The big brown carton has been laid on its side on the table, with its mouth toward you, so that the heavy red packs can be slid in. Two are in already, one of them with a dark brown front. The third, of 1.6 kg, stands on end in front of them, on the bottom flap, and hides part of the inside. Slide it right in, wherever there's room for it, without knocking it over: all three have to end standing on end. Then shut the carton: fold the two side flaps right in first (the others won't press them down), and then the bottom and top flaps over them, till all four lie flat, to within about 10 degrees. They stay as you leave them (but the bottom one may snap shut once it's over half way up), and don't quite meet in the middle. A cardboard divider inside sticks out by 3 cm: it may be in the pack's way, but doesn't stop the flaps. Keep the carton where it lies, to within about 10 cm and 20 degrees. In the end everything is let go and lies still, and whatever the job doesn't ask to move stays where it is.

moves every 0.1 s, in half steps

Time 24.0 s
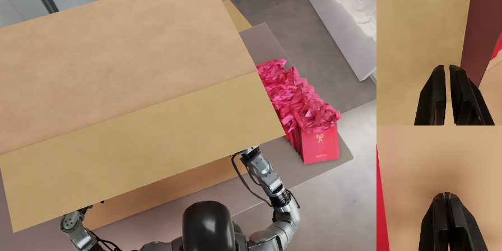C570 R533711332443473578580503560000e581741262 L427746300526524593596504472005e446743224

R513494483 L502494504
R482450499514494507500 L504492502
R494488498 L502488504
R494490498 L500488504
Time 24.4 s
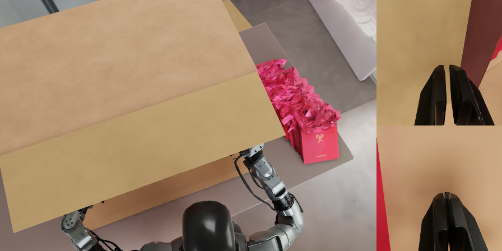C570 R533709331443470577580503560000e583742260 L427747300527524593596503471005e446743224

R494488498 L500486506
R494488498 L502486506
R496490498 L500490504
R496494498 L500492502
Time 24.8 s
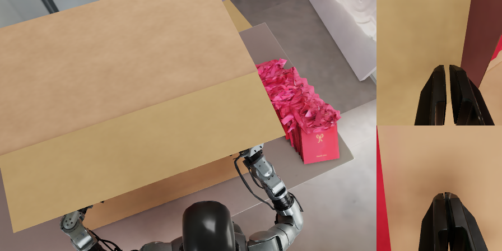C570 R533708331443470576580503560000e583741260 L427746300527524593596504471005e446743225

R496496498 L500494502
L500496502
hold
hold
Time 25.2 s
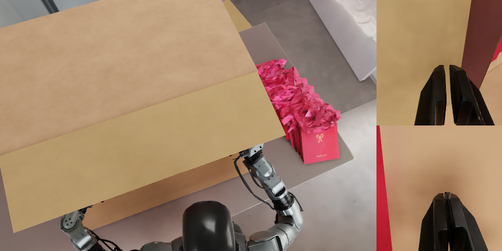C570 R532707331443469576579502561000e583741260 L427745301527524593596505471005e446743225

hold
hold
R482498495 L511508489498508504532
R465496489498498496500 L522518478493516510532
R447496486498496494500 L537528463491526515519
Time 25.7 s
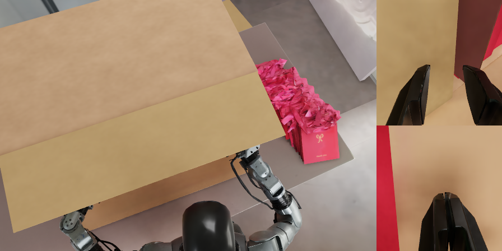C570 R528706330442469575579502561000e582741262 L430747298532526591593507465034e446743223

R443498488497496492500 L546538453489532519500
R452502501496498494500 L552542450488536521500
R465506513496498496500 L554542448488538521500
R476508524 L554542448486538521500
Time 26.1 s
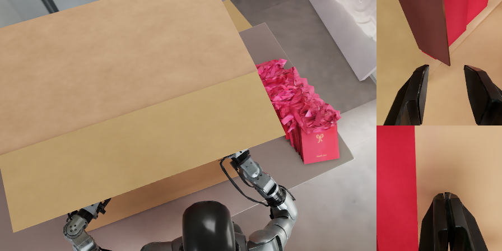C570 R521705330441471575578501562000e578740267 L438754290546538580582515445035e447742218

R476510528 L554542446486538521500
R476512530 L554542448486536521500
R476512532 L556544448489536519500e502476466
R478514532496498496500 L561544454488536521500e500472468
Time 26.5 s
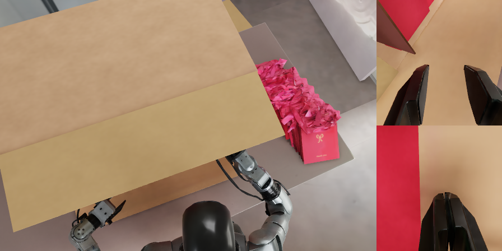C570 R518704335441470575578500562000e575740271 L447761280557552564565519427035e449740213

R480514533496498496500 L567544461490536521500
R486516525494500496500 L548526479497524514500
R488516521494500496500 L546528479495522514500
R489514519494500496500 L546532477493522514500
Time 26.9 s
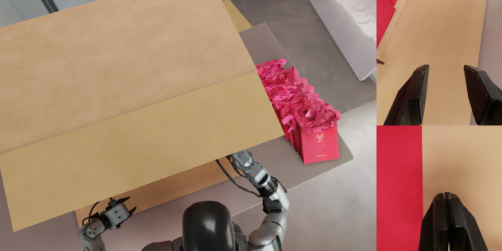C570 R516704337440470574578500563000e573739273 L456766276561560552550523416035e449737210

R489514519494500496500 L546532475493522514500e497482488
R489514515494500496500 L538530481495516510500e497486492
R491516509494500496500 L531530484495514508500
R491516509494500496500 L525528490498510506500
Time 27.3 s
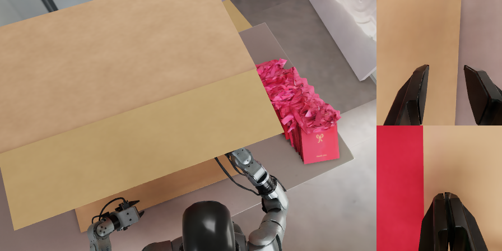C570 R516704338440470574578500563000e572738274 L462771274561566544538524411035e448735209

R491514507 L519524491496508504500
R491514507494500496500 L512520495
R491514507 L506520496
R491514507 L502520496
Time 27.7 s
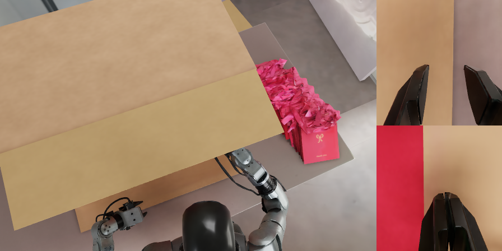C570 R516704338440470574578500563000e572738274 L464774273561567541535524409035e448736210

R491514507 L500520496
R491514507 L502516496
R491514507 L502516498
R491514507 L500516498
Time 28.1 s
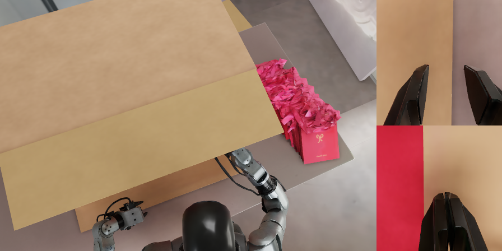C570 R516704338440470574578500563000e572738274 L464776274561567541535524409035e449737210

R491514507 L500512496
R491514507 L500508496
R491514507 L502506496
R491514507 L502506496
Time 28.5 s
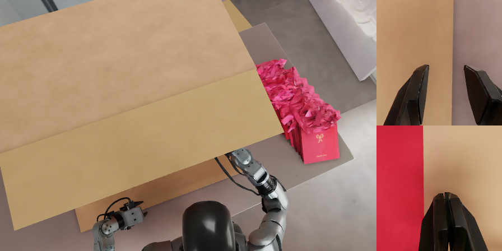C570 R516704338440470574578500563000e572738274 L464777274561567541535524409035e449738211

R491514507 L502504496
R491514507 L502504496
R491514507 L500504496
R491514507 L500504496
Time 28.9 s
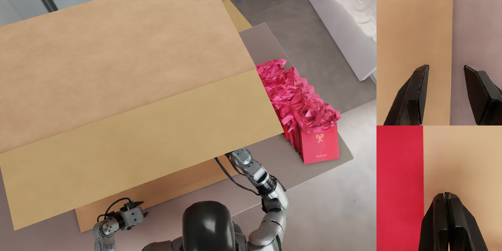C570 R516704338440470574578500563000e572738274 L464777273562567541535523409035e449738211

R491514507
R491514507
R491514507
R491514507
R491514507
R518504497498498496500 L497500510
R545496487500498496500 L496500522
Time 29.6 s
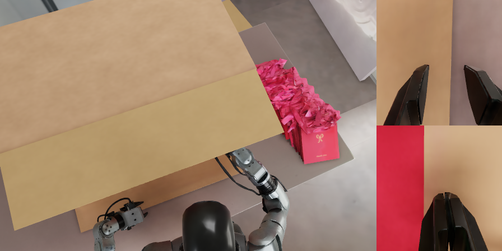C570 R517705339439472574578498563000e574738273 L464777274562567542536523410035e449738211

R570486481502500498500 L494500522
R572460469510498503500 L495500516
R572460469510498503500 L495500512
R552470478508498503500 L497498510
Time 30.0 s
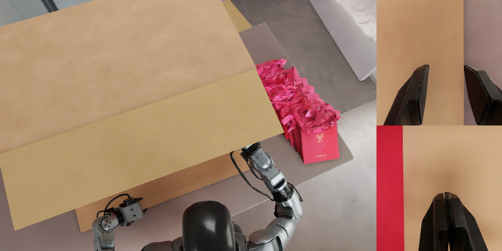C570 R530703335439472574578495562000e582737266 L463778277561567541536523409035e448739214

R552468478510498503500 L497498510
R562468474510498503500 L497496512
R576466471510500503500 L495496516
R556468478508500503500 L495498514
